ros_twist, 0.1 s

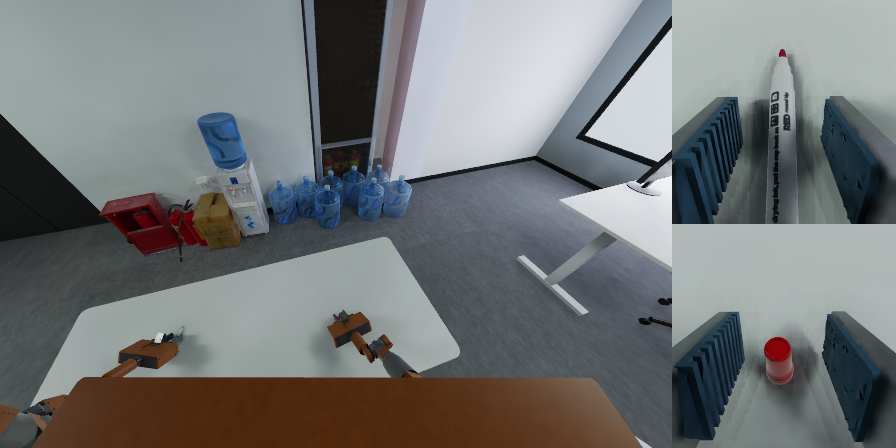R 470 -14 28, 71 32 -62, 41 -91 0, 37. L 379 703 17, 70 -8 -71, -12 -99 0, 37. Base. Camera 59 0 1025, 71 0 -70, 0 -100 0

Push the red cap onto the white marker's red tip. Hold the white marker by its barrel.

right_twist: {linear: {x: 0.008, y: 0.003, z: 0.007}, angular: {x: -0.01, y: -0.04, z: 0.02}}
right_gripper: {position: 0.000}
left_twist: {linear: {x: 0.001, y: -0.004, z: -0.001}, angular: {x: 0.00, y: 0.00, z: 0.00}}
left_gripper: {position: 0.000}
cmd_vel: {linear: {x: 0.000, y: 0.000}, angular: {z: 0.00}}
